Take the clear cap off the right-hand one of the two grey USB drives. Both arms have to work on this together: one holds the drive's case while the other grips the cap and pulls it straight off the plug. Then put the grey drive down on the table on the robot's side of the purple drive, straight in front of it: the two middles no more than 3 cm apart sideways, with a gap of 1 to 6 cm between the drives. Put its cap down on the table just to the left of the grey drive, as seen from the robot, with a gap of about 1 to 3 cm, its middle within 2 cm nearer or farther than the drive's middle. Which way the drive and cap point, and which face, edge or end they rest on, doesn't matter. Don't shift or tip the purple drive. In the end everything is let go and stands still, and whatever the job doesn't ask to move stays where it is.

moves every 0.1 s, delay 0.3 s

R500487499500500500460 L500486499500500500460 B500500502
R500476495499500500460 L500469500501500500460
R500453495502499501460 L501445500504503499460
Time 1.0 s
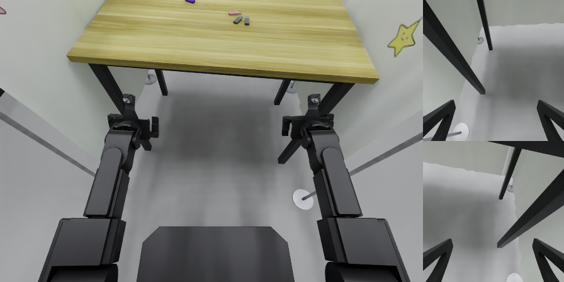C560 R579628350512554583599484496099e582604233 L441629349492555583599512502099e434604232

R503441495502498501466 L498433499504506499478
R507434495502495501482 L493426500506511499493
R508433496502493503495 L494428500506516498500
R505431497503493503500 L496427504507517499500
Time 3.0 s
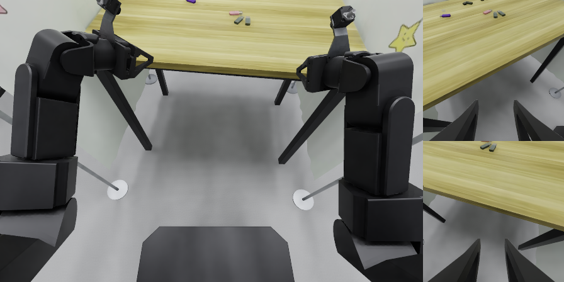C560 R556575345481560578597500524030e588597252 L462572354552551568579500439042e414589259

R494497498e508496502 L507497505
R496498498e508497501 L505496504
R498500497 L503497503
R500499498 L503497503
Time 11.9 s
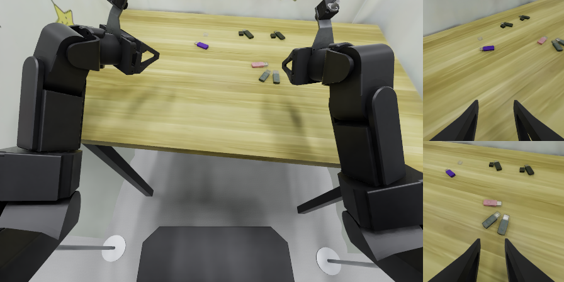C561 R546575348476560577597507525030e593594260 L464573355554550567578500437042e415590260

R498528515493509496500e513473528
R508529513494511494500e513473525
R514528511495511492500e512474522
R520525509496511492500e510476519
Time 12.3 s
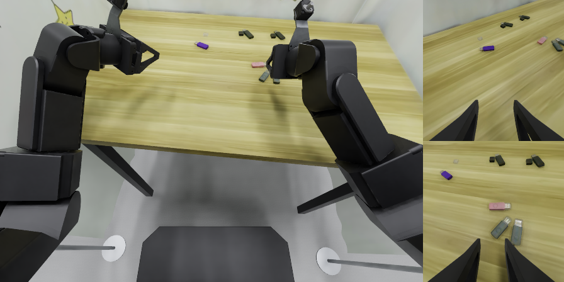C561 R540581355481565574598512515030e598585272 L464573355554550567578500437042e415590260

R521521507497510493500e508479515
R520516505498509493500e506485510
R514511504499506495500e503491506
R507506502500502497500e502496502
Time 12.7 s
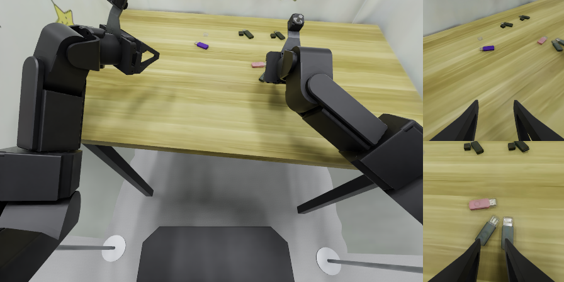C561 R544590359497569572600505499030e601575281 L464573355554550567578500437042e415590260

R505503501
R505502501
R504502501
R504502501
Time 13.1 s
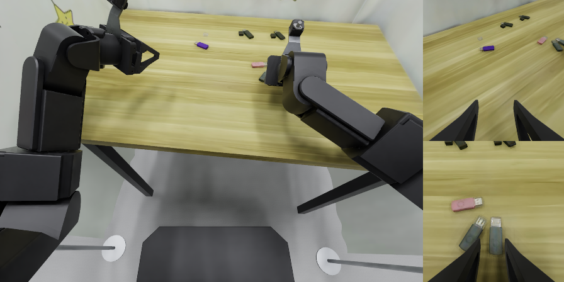C561 R547593360505570571600501493030e602572283 L464573355554550567578500437042e415590260

R504502501
R503502501
hold
hold
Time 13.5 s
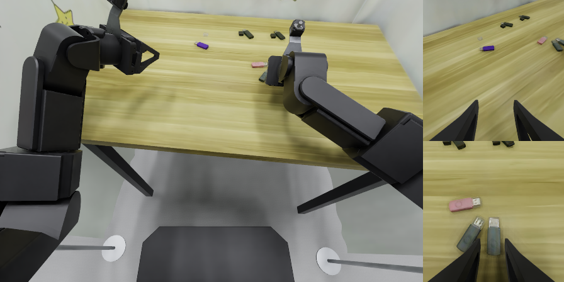C561 R548593360506570571600500492030e603572283 L464573355554550567578500437042e415590260

hold
R499504500
R499506500
R499507499
R498507498
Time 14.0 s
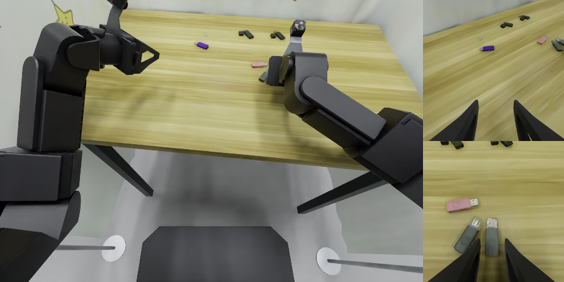C561 R549593360506570572600500492030e603571283 L464573355554550567578500437042e415590260

R497509498
R497509498
R497510497
R496508498
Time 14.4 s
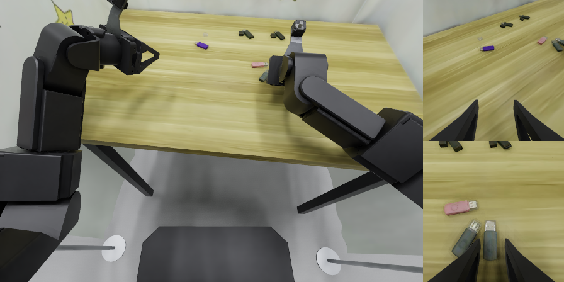C561 R549594361507569572600499491030e603572283 L464573355554550567578500437042e415590260

R496508497
R495507497
R495505498
R495504498
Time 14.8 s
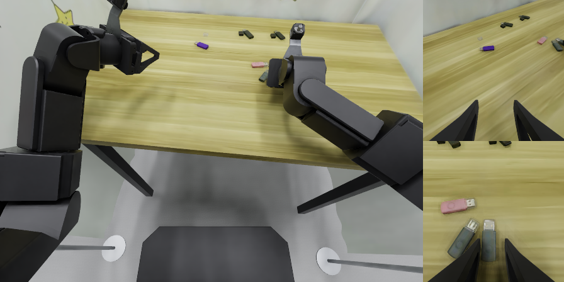C561 R550596361507569572600499491030e603572282 L464573355554550567578500437042e415590260

R495504498
R495504498
R496503498
R496501499
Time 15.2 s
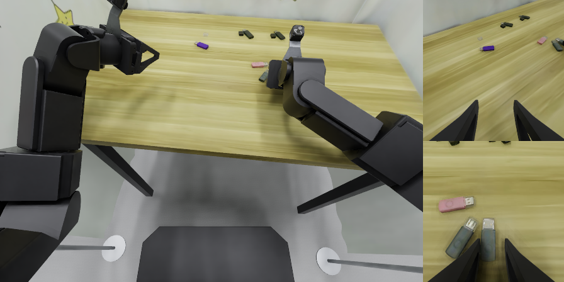C561 R550596361507569572600499491030e603573282 L464573355554550567578500437042e415590260

R496500500
R496500500
R497500500
hold
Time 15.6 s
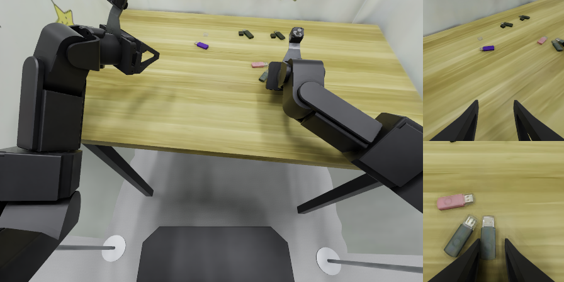C561 R550597360507569572600499491030e603573282 L464573355554550567578500437042e415590260

hold
hold
R500500500500500500470
R500500500500500500470
R499500500500500500483
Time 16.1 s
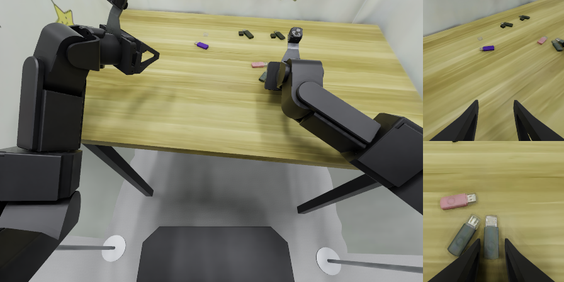C561 R549597360506570572600499492030e602573282 L464573355554550567578500437042e415590260

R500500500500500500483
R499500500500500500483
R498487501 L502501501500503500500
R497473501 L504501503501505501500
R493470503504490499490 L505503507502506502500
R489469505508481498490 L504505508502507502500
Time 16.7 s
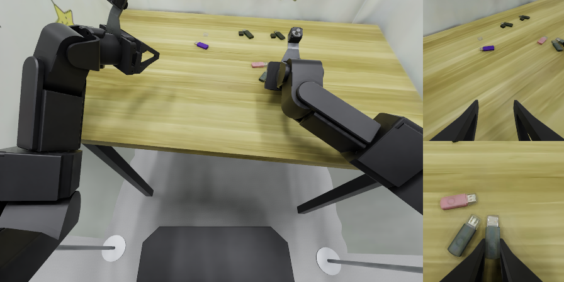C561 R549597360506570571600500491017e602573282 L464573355555550567577500437042e415590260

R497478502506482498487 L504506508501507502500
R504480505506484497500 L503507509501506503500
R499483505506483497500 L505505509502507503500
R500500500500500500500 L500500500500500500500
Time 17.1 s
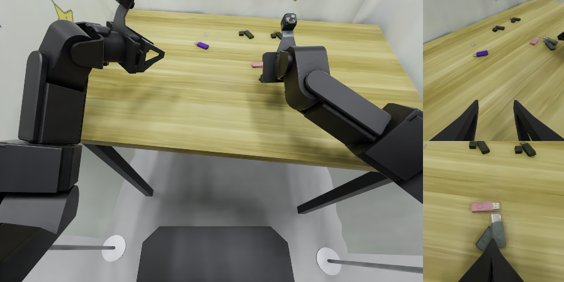C561 R542590361493569572600500510000e604570284 L468573356561548563571504429042e414588263

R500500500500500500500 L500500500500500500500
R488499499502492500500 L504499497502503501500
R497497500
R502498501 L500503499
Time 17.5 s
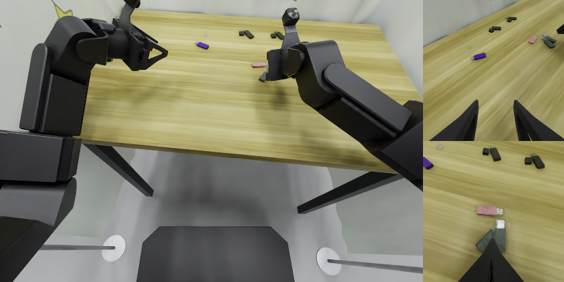C561 R541587361485567573597498522000e608567282 L469573359563548561566507425042e413586266

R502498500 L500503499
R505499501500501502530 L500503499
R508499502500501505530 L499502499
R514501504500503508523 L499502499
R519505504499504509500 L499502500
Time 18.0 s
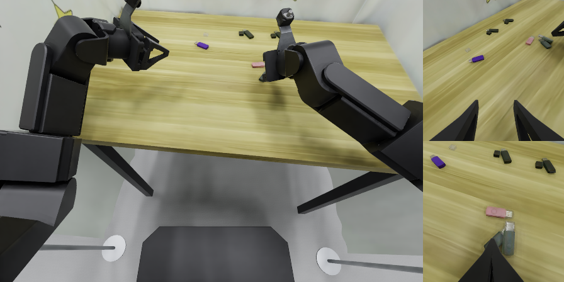C561 R539587361480566572596499527004e608568282 L470573358564547560565508424042e413586266

R519506503499503505500
R521508504499504503500
R517508504499504504500
R516510503499504504500
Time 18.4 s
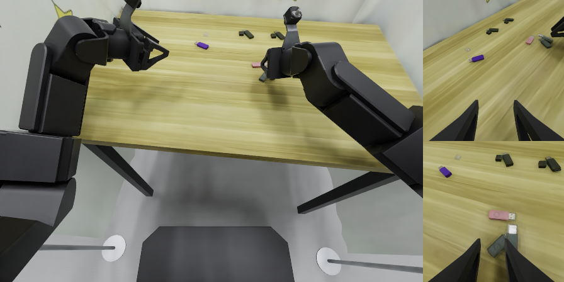C561 R539587362473563573596511527029e609570279 L470573358564548560565508424042e413586266

R514510503499503503500
R513509503
R512510503
R510509502
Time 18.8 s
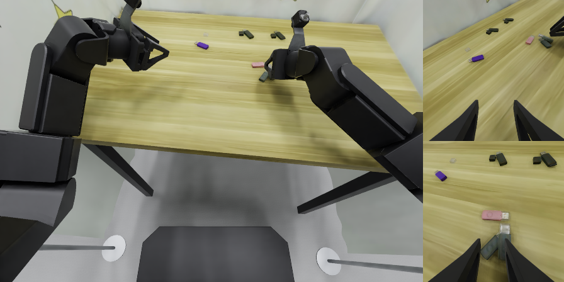C561 R542589363470561573595518524029e610572277 L470573358564548560565508424042e413586266

R509507500
R508504500
R508503500
R508503500
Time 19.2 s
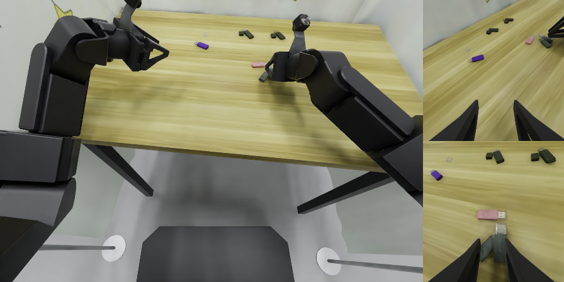C561 R543591364470561573595518523029e610573276 L470573358564548560565508424042e413586266

R508503500
R508502501
R506502501
R504501501
hold
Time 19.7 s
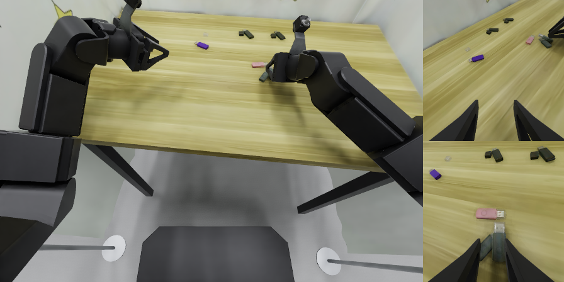C561 R544591364471562573596518523029e610573275 L470573358564548560565508424042e413586266

hold
hold
hold
hold
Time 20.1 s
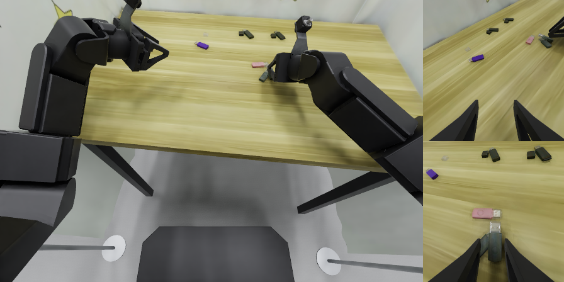C561 R545592364471562573596518522030e611572275 L470573358564548560565508424042e413586266

R500503500
R500506500
R501506499
R500508499
R499507500
R500509499
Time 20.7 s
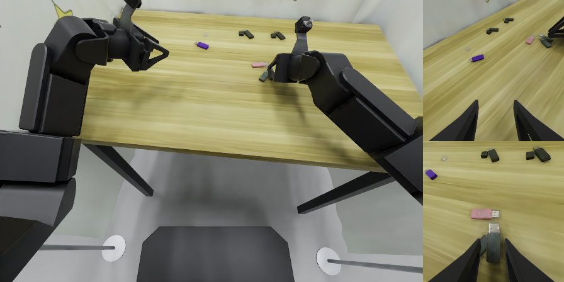C561 R545592364471562574596518522030e611573275 L470573358564548560565508424042e413586266

R498508499
R498506499
R497504499
R496502499
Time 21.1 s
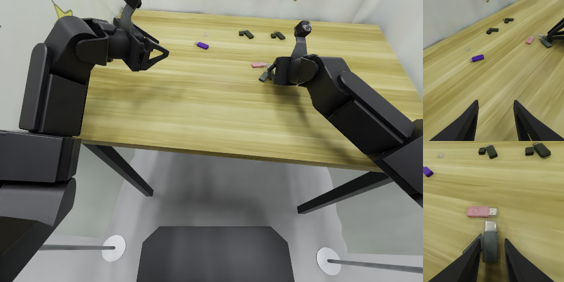C561 R546595364472562574596518522030e611573274 L470573358564548560565508424042e413586266

R496502499
R496502499
R496502499
R496502499
R496502499
R497502499
R498501499
R498500500
hold
R498500500
hold
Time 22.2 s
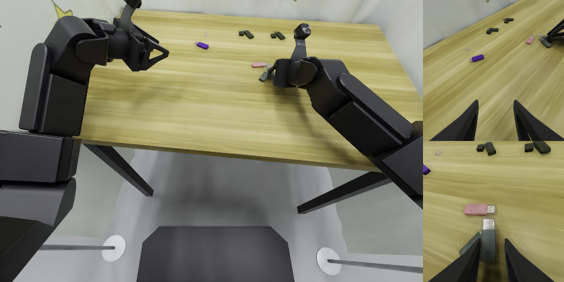C561 R546596364472562573596518522030e611574274 L470573358564548560565508424042e413586266

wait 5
R497500500
R496500499
R497499500
R498499500
R499499500500500500470
R499499500500500500470
R499499500501500500483
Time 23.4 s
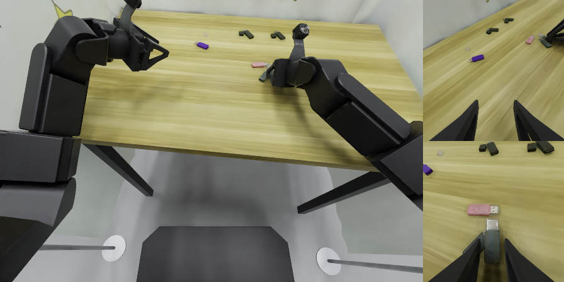C561 R545596364471562573596518522030e610574274 L470573358564548560565508424042e413586266

R499499500501499500483
R499499499500499500483
hold
hold
hold
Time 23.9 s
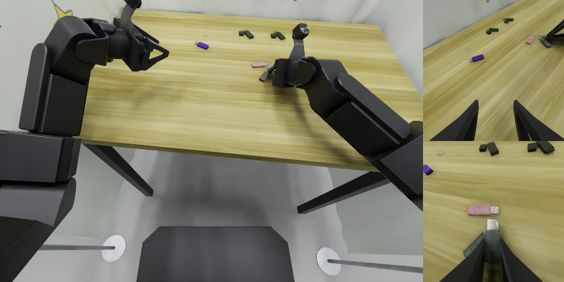C561 R545596364471562573596518522018e610574274 L470573358564548560565508424042e413585266

hold
R499487500 L501500501501502500500
R498474501501499499490 L503500502502504501500
R493470502505491498490 L505501505502505502500
R491470504508483497490 L507497508503506502500
R495481503507483495490 L507497509503507502500
R501486505507485493490 L507499508503507502500
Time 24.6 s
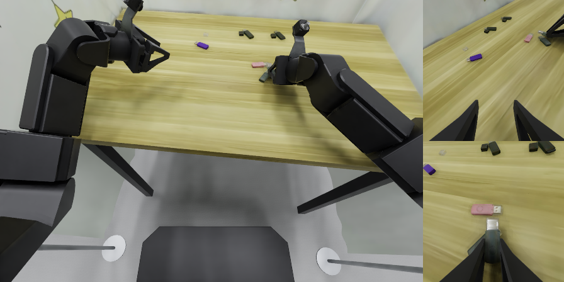C561 R543592364469562572595518525018e611572275 L471575358566548558562509422042e413585267

R496492506506485494490 L506500508503506502500
R495495508506485495490 L507500507503507502500
R495500509505485494490 L507499507503507502500
R496502510505486494490 L507499508503507502500
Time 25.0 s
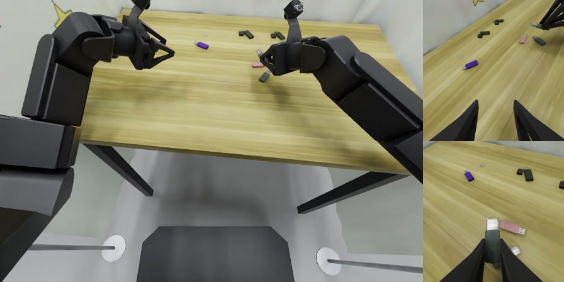C561 R535582364452556568585509553018e613567278 L474574361570547553554514417042e413582271

R495502511506486494490 L508499507503507502500
R492503510506485494490 L509500507503507502500
R490503511506485494490 L510499506503507502500
R486502511506485495490 L511499506502507502500
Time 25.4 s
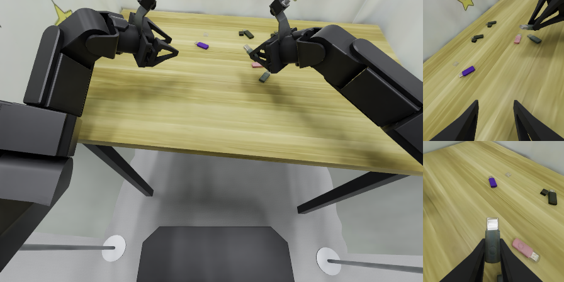C561 R527580364438553558568499573018e613561283 L477575363574548548544519412042e413578275

R482502510505484495490 L513499505503508501500
R482502510505484495490 L515499505503508501500
R484502512506485495490 L514499505502508501500
R484502511506485495490 L514498505503508501500
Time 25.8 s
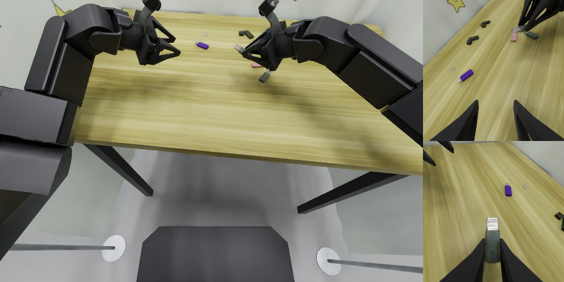C561 R521580366428552546546487588018e610555289 L478576364576549543535524410042e413574280

R483502510506484495490 L513498505503507501500
R483501511506484495490 L514499503503508501500
R483500512506485495490 L515499503503508501500
R484500511505486495490 L515497503502507501500
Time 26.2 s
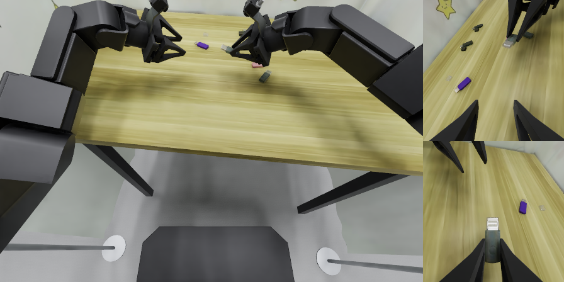C561 R513580367421553530521476595018e602549297 L482577366579550537525529408042e415571284

R491501508503492496490 L511496501501505500500e499486510
R493501508501497497490 L511497501501504500500e497486509
R494503506501497498490 L507501501502505502500
R491502507501497498490 L504500503502503502500
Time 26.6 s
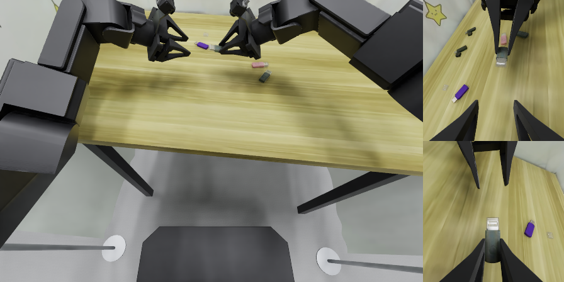C561 R505580368418555516497467594018e593541305 L486577367581550531516532407042e417568288

R490499504501498498490 L505498502501503501500
R495499504 L506497500
R500501503 L507497501
R502501503 L511497501e499492505
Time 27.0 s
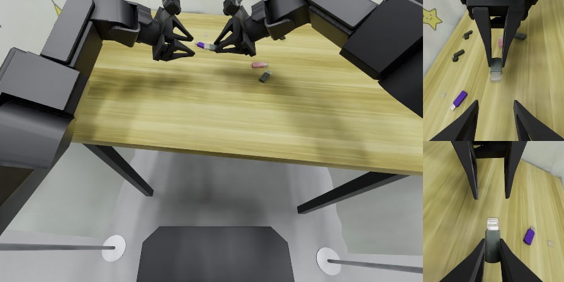C561 R502580370418556513491466594018e588538308 L488578368581551528511534406042e417564291

R501501502 L513498501e500492506
R501500502 L509499500
R501500502 L504498501
L504498500
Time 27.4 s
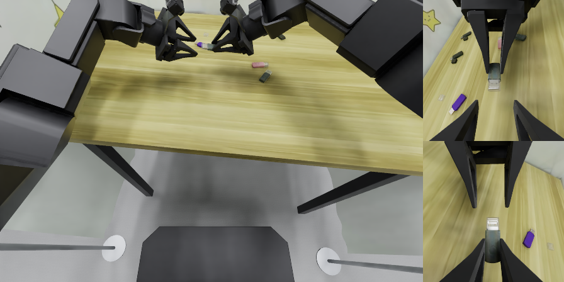C561 R501580370418556512491466594018e586538309 L491579368582551527510533406042e417563292

L503497500
L503497500
L503497500
L502498500
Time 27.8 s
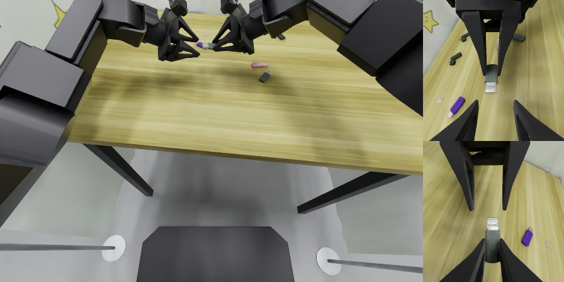C561 R501580371419557513491466594018e586537309 L491579368582551527510534406042e417562292

L502498500
L502499500
L502499500
hold
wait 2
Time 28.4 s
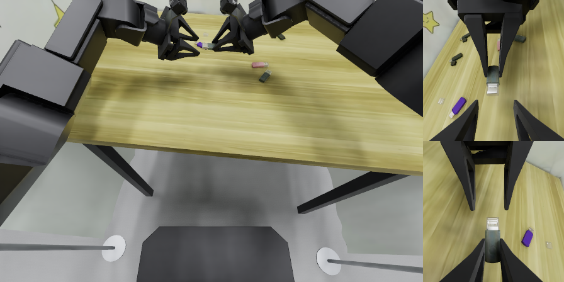C561 R501580371419557513491466594018e586537309 L491578368582551527510534406042e417561292

hold
hold
hold
L502500501
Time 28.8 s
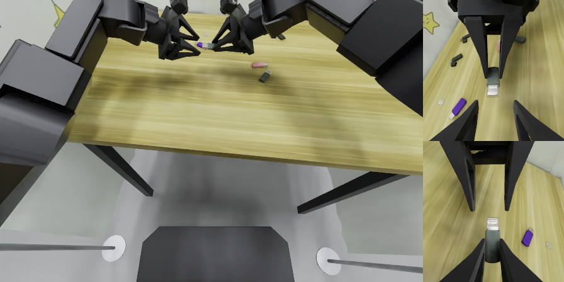C561 R501580371419557513491466594018e586537309 L492578368582551527510534406042e417561293

L505499502
L507499503
L507499503
L506500503499500500500
L503501502
L504501502
L505501501e500495503
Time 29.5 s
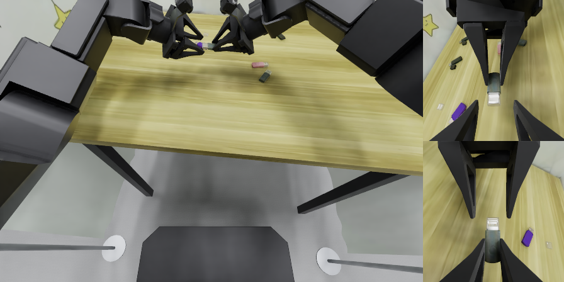C561 R501580371419557513491466594018e586537309 L495578369582551526509534406042e419561294

L504501501e499495503
hold
L497499501
L497499501
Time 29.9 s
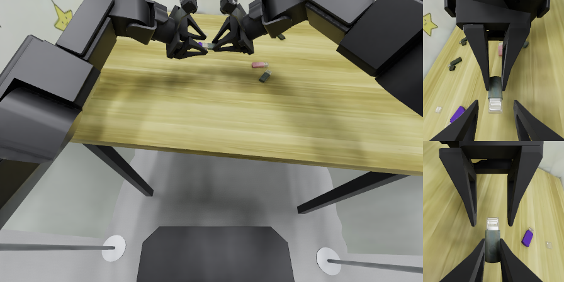C561 R501580371419557513491466594018e586537309 L497578369582551526509533406042e420560295

L497500501
L497500501
L497500501
L497500501
L498500501
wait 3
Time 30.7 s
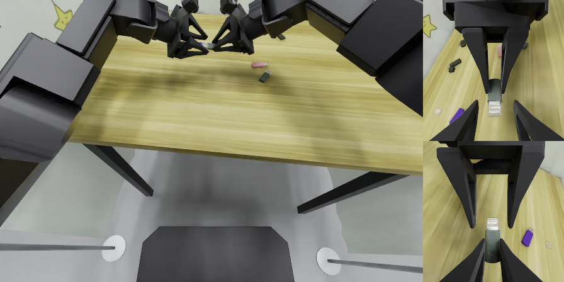C561 R501580371419557513491466594018e586537309 L497578369582551526509533406042e420559295

L498501500
L497501501
L497501501
hold
L500500500500500500460
L500500500500500500460
L500500500500500500473
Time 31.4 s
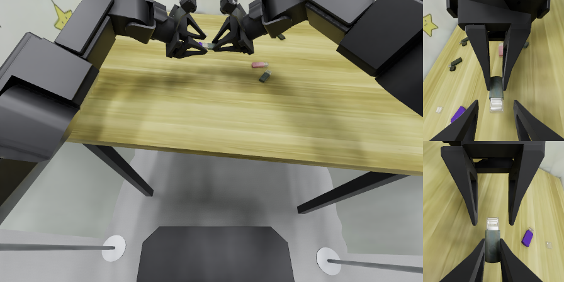C561 R501580371419557513491466594018e586537309 L496578370582551526509533406042e420559295

L500500500500500500485
L500500500500500500485
L500500500500500500485
L499500500
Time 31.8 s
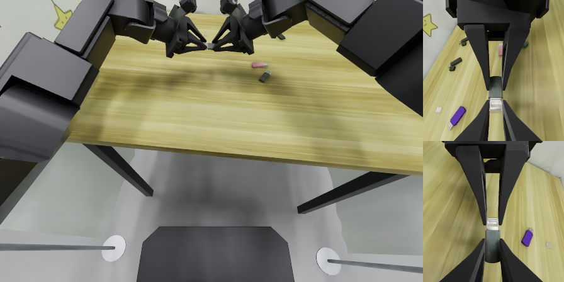C561 R501580371419557513491466594018e586537309 L496578370582551526509533406015e420559295

L497499499
L493498499
L490498499
L487497499
R503501501 L485496499
R503501501 L483496499
R503500501 L484495498
L486492496e485493495
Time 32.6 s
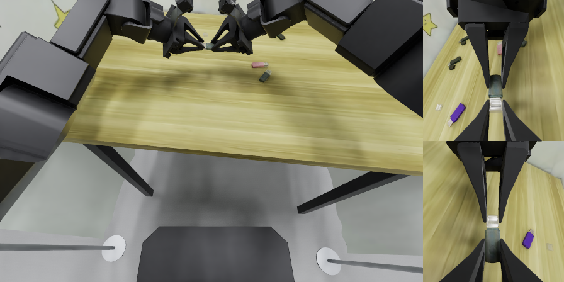C561 R501580370419557513491466594018e586537309 L494578369582551525509532406015e418559295

L487491495e485492495
R499502503498504499490 L489500500499499501490
R497504506496507498490 L496503504497497499490
R492505507493511499490 L498509508494495499490
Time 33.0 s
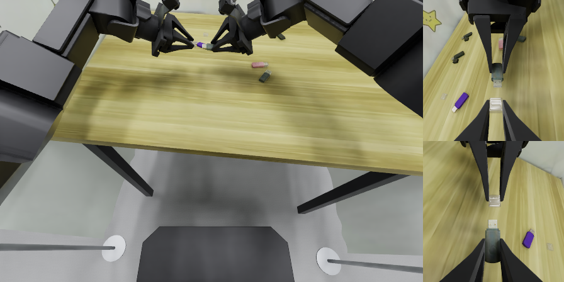C561 R501580370419557513491466594018e586537309 L487577369582551526510532406015e414557293

R488506509491514498490 L496514511491493499490
R481510505490513498490 L496516513491492499490
R479509505490512498490 L497515514491492499490
R481509506490513498490 L497514513491492499490
